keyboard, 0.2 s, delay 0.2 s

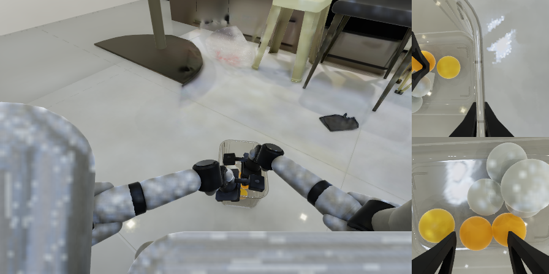R 153 689 440, -18 98 2, 16 1 99, 53. L 96 626 329, 35 94 4, -15 10 -98, 7. Base. Camera 744, 0 72 69, 100 0 0

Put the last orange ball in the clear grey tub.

R> d2 r28 w2 L> z37
